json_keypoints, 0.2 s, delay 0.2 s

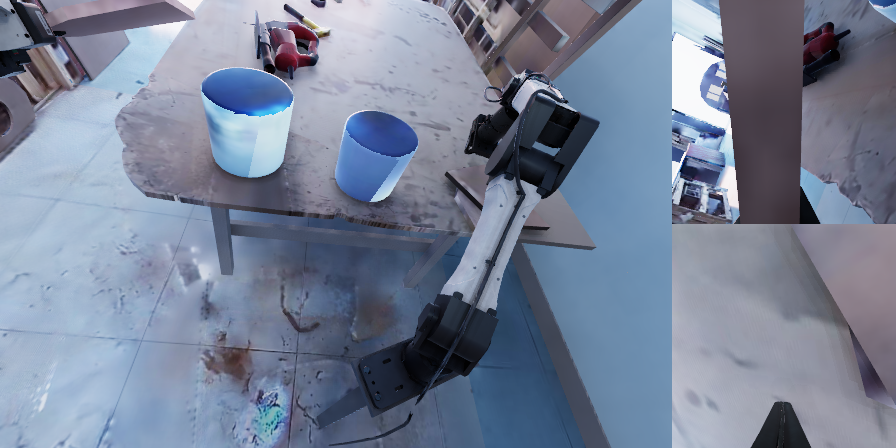R 426 -733 53, 36 -23 -90, -75 50 -43, 0. L 579 120 247, 64 -75 -16, -47 -22 -85, 11. Camera -28 -34 507, 51 -39 -77, -37 -91 21
{"right": {"points": [382.9, -705.9, 161.5, 433.6, -738.4, 57.3, 418.6, -728.4, 48.7]}, "left": {"points": [501.8, 209.6, 265.7, 571.7, 116.4, 233.4, 586.3, 123.3, 259.7]}}

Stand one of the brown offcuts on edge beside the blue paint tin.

{"right": {"points": [383.0, -706.0, 161.6, 433.8, -738.6, 57.4, 418.8, -728.6, 48.8]}, "left": {"points": [465.1, 142.0, 279.5, 543.9, 57.1, 246.5, 555.5, 64.6, 260.9]}}
